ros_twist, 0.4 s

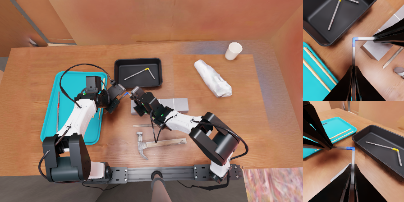R 351 114 88, 58 60 -55, 72 -70 -1, 6. L 342 206 95, 32 -34 -89, -71 -71 1, 7. Camera 30 30 913, 35 0 -94, -3 -100 -1

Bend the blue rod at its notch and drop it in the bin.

right_twist: {linear: {x: -0.003, y: -0.008, z: 0.004}, angular: {x: -0.02, y: 0.00, z: -0.01}}
right_gripper: {position: 0.035}
left_twist: {linear: {x: 0.001, y: 0.001, z: 0.002}, angular: {x: 0.00, y: -0.01, z: -0.01}}
left_gripper: {position: 0.000}
